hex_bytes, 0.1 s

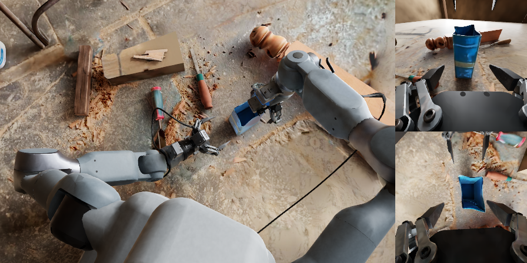R 207 1192 301, -17 98 -11, -51 1 86, 99. L 89 1282 256, 80 34 49, 52 0 -85, 101. Camera 1431, 0 98 19, 100 0 0

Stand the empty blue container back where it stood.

7F682E80A8008008000367F78128047F48007FB006
